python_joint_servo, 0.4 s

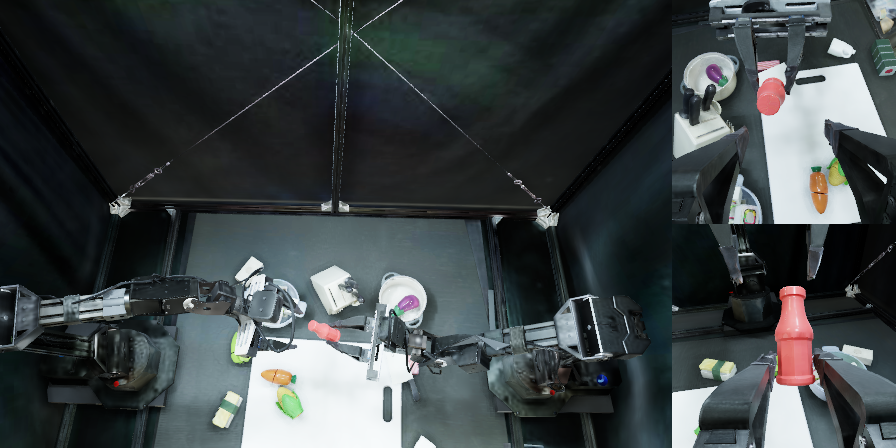R joints 0 -4 48 15 -43 -10, 31 3 229, 16 99 -5, 99 -16 -1, 28. L joints 12 -24 32 -29 33 37, 30 78 276, -12 -80 -58, -99 14 0, 60. Camera -216 17 1256, 44 -2 -90, 2 -100 2
right.servo_j([-0.005, -0.063, 0.837, 0.262, -0.758, -0.169])
right.gripper.move(0.028)
left.servo_j([0.213, -0.418, 0.565, -0.506, 0.568, 0.645])
left.gripper.move(0.060)

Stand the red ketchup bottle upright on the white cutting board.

right.servo_j([0.013, -0.043, 0.831, 0.275, -0.777, -0.177])
right.gripper.move(0.000)
left.servo_j([0.218, -0.420, 0.545, -0.513, 0.565, 0.649])
